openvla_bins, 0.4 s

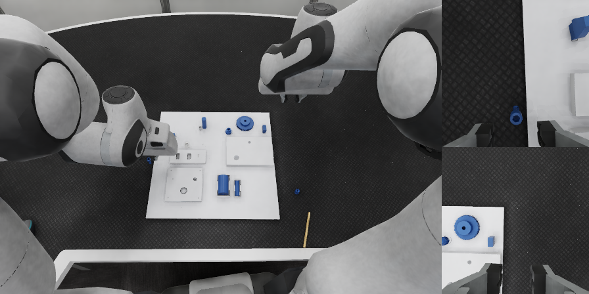R 206 -142 829, 0 52 86, 100 1 0, 25. L -227 30 865, -1 52 85, 100 1 0, 36. Camera 809, 0 -51 -86

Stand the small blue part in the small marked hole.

128 128 128 128 128 128 86 128 132 135 128 128 128 123
